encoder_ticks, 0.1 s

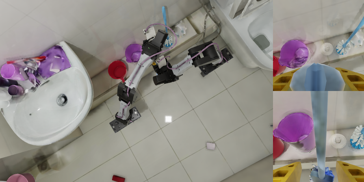R joints 77 110 51 -13 54 73, 204 -44 285, 83 2 -56, -5 -99 -10, 43. L joints -63 124 119 -61 -27 -41, 298 -68 438, 58 -13 -81, -26 -96 -4, 38. Camera -105 62 1665, 16 8 -98, -53 -83 -16
2929,3296,2630,1904,2658,2884,43,1333,3456,3407,1355,1740,1581,38

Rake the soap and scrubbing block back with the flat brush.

2943,3143,2498,1909,2699,2876,45,1332,3450,3405,1353,1736,1578,0
